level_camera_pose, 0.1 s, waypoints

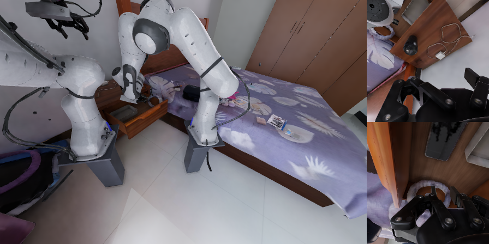R -279 564 870, 26 85 46, -94 10 33, 37. L -547 141 753, -9 87 48, -97 2 -23, 88. Camera 538, 8 65 75, 99 -12 0
R430641468526585546406510533037 L363535438491587548403502477088

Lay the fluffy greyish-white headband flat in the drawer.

R436637470532582547406523525043
